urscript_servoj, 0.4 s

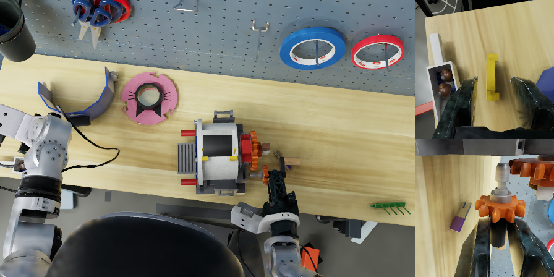R joints -13 -45 73 -9 -28 50 -36, 219 -136 82, 90 16 -40, 40 7 91, 15. L joints -21 28 6 22 -72 3 68, 239 363 77, 12 62 -78, 98 -18 1, 32. Camera 105 -19 811, 23 3 -97, 14 -99 0
servoj([-0.2318, -0.7902, 1.2680, -0.1655, -0.4856, 0.8766, -0.6324]) # right
rq_move(210) # right
servoj([-0.3584, 0.4948, 0.1057, 0.3888, -1.2569, 0.0520, 1.1945]) # left
rq_move(155) # left

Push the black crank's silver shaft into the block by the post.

servoj([-0.2388, -0.7638, 1.2894, -0.1884, -0.5081, 0.9336, -0.6031]) # right
rq_move(255) # right
rq_move(156) # left
